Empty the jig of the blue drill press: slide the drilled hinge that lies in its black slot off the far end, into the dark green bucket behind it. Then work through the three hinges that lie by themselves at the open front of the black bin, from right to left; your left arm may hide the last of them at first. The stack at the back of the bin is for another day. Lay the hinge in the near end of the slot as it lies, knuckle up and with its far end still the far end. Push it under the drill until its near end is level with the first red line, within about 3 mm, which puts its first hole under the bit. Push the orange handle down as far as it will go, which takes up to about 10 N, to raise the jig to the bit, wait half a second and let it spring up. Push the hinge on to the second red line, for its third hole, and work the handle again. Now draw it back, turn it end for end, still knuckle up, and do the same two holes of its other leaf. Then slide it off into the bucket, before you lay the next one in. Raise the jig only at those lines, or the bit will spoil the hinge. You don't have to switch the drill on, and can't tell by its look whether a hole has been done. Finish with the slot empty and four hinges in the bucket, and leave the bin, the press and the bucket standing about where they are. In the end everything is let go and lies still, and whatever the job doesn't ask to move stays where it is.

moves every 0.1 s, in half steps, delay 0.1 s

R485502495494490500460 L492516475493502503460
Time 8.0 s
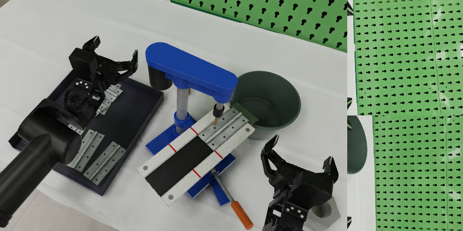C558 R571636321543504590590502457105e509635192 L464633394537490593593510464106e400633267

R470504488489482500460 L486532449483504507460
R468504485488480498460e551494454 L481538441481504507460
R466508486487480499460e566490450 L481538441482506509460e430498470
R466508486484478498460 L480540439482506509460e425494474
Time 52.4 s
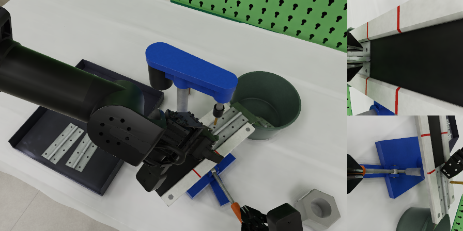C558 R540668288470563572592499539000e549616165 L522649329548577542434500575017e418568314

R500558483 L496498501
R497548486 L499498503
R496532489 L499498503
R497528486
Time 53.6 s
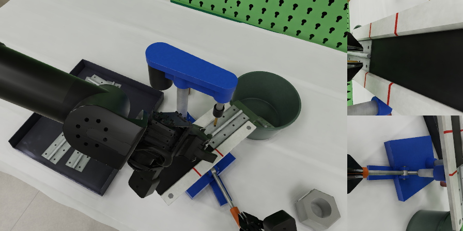C558 R540674287469564571592500540000e548616165 L516645326550575544429507570017e410569315

R497450503 L447480463487480484500
R500456504 L451486468488484487500
R497452510502500499500 L457486472488484487500
R494440513 L454484475488480486500
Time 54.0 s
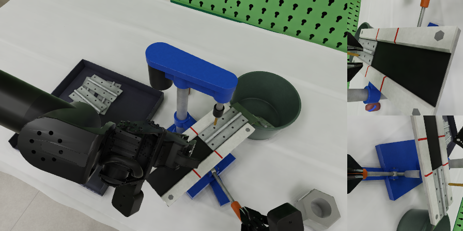C558 R539664287469564570592501540000e550615165 L507641320552573544422520559017e398572315

R494438517504498500500 L458488476488484487500e448530488
R488446535512494504500 L459494484488484487500e449530486
R479456549518490508500 L459496488487480484500
R477466546516490509500 L464500491488482487500
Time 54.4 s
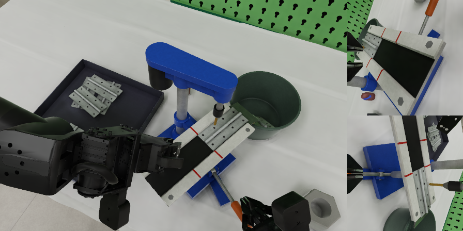C558 R537654292466560573591500542000e551615167 L498638317554571545418532547017e388577313

R475472546516490509500 L465502494489482489500
R471468557519490510500 L465498499488480486500
R471472552516490509500 L467502498488484487500
R467480552514490507500 L468502500488484487500
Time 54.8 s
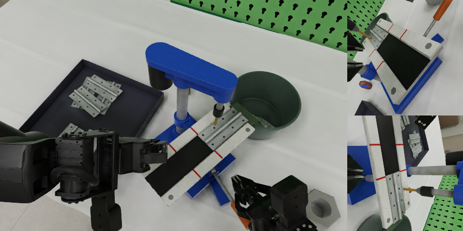C558 R532647302457548577587500548000e549618174 L492637317554569547416544532017e380581310

R460486557514490509500 L465502503488480486500
R461490552514492507500 L469502504490482487500
R460498551510494504500 L471504503491484488500
R452504553509492505500 L469504504488482487500
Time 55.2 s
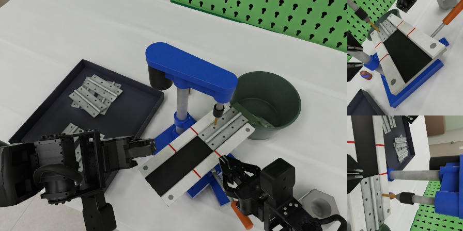C558 R525645312451538578585500553000e546622183 L485637318555567549418554518017e373583307

R452504552507492506500 L471504503488482487500
R460510544507494506500 L465506505487478484500
R464518540508494503500 L460504507486474480500
R477530522 L455510507484474481500
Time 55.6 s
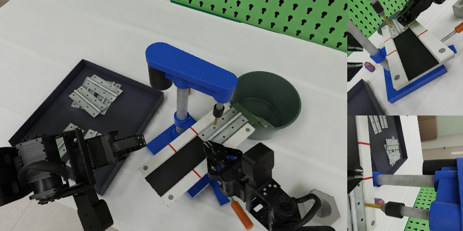C558 R517647322446532578582500557000e542625192 L479636320555565552423564501017e368585303

R488532509 L457512504482474481500
R520520522 L457514506482472481500
R540506540 L459514506484474481500
R555500551 L461516505484474481506
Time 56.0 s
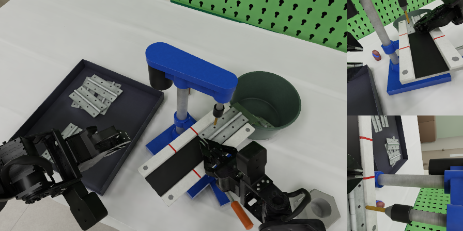C558 R517651326445530578581500558000e540626197 L471638322554563555436574479017e362588299

R558500552 L461518505484472481506
R558500552 L463520504483472479504
R557500550 L463522504483474479500
R535492512 L463522504484474481500
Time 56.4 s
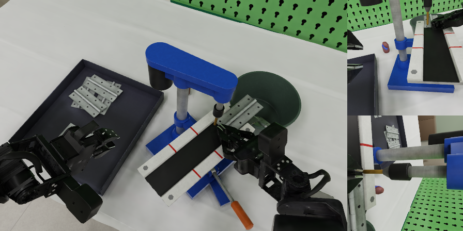C558 R529651336445530578581500558000e542623207 L463641324553561559454579459022e358590294

R513484473 L465522505484472481500
R513482445 L469522504486476482500e479526463
R520482436 L473522502487478484500e478526461
R523484444 L474526500487482488500
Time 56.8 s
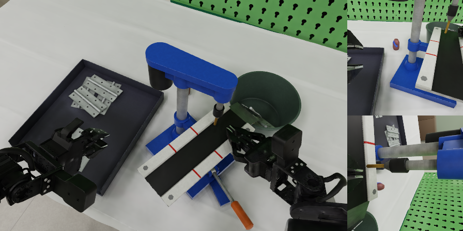C558 R533648330445531578582500558000e545622203 L457645325551560562474579444022e353593288

R517492441495502498500 L477522503488482487500
R516498431492504497500 L475524503488478486500
R513500441492504497500 L479522502488482487500
R507514443487506494500 L481522501488482487500
